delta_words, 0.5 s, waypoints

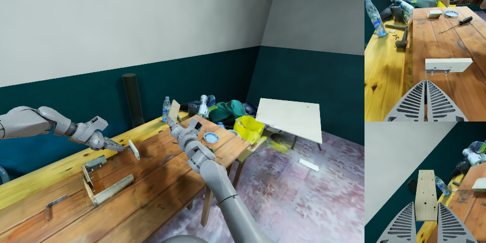R -50 445 669, -36 15 92, 66 74 14, 56. L -317 547 567, 52 77 37, 58 -1 -82, 2. Base. Camera 597, 0 55 83, 100 -1 0

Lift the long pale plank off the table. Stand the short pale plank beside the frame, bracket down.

R right 0 tipaway 0 close 41 L right 3 down 15 away 2 tipaway 0 close 2 B500500500
